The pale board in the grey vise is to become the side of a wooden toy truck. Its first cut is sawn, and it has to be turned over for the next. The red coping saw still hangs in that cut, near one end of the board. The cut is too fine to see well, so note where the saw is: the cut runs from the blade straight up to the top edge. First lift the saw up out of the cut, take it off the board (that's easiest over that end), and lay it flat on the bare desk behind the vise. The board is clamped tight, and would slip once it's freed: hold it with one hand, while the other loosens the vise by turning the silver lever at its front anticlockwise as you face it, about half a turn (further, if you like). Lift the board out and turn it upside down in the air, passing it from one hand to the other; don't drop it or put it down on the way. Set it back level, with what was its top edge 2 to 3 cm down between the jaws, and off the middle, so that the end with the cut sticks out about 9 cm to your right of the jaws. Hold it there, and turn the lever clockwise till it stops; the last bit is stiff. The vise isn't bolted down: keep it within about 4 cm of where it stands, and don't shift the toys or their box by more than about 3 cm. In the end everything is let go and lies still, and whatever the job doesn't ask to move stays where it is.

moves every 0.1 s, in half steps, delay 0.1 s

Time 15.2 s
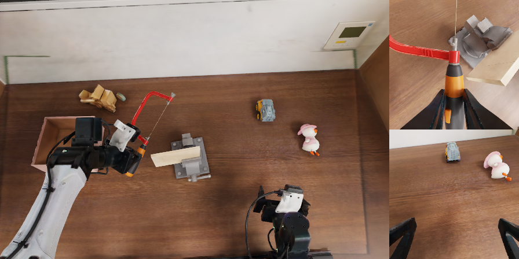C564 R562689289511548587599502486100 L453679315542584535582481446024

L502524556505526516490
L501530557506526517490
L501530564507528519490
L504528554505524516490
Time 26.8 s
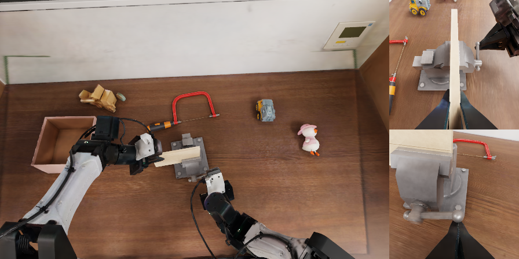C564 R509701302474551582594495534000 L472681311577562516520501402009

R443424511512504516500 L500500504
R433428507514504517500 L500500504
R424440504512502519500 L500500504
R425460501508502516500 L499498506
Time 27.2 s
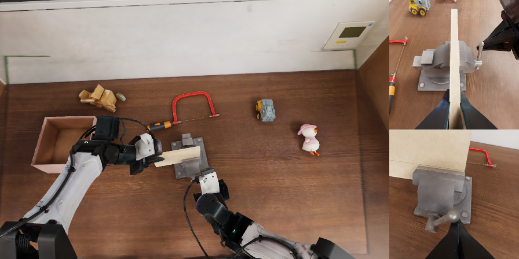C564 R502695302473548584594494533000 L473681311577562516520500402009

R422478497506504513500 L498494504
R420482494503504512500 L497494502
R422496493503502512500 L498494504
R421510489501498513500 L498494504
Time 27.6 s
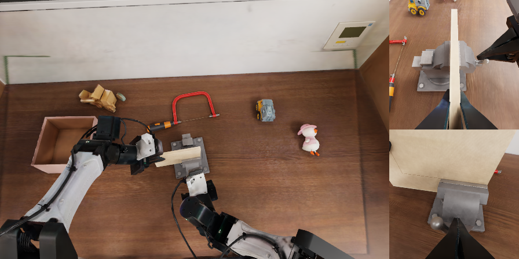C564 R494694302477545586595493529000 L473681311577562516520500402009

R438516485499496513500 L497494502
R457524485497494509500 L498494504
R469526489497496509500 L498494504
R476532489497496507500 L497494502
